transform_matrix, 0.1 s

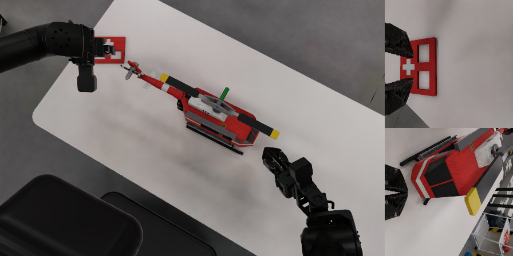R 480 -206 69, 45 68 -57, 84 -55 0, 0. L 512 410 65, 33 18 -93, -48 88 0, 33. Camera 168 -121 1179, 23 13 -97, 49 -87 0
right matrix: 0.311 0.836 0.453 0.480 0.479 -0.549 0.685 -0.206 0.821 0.004 -0.571 0.069; gripper: 0.000
left matrix: -0.814 -0.479 0.330 0.512 -0.443 0.878 0.180 0.410 -0.376 0.000 -0.927 0.065; gripper: 0.033

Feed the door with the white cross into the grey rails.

right matrix: 0.311 0.836 0.452 0.480 0.480 -0.549 0.685 -0.206 0.820 0.003 -0.572 0.069; gripper: 0.001
left matrix: -0.807 -0.480 0.344 0.514 -0.441 0.877 0.187 0.410 -0.391 0.000 -0.920 0.062; gripper: 0.032
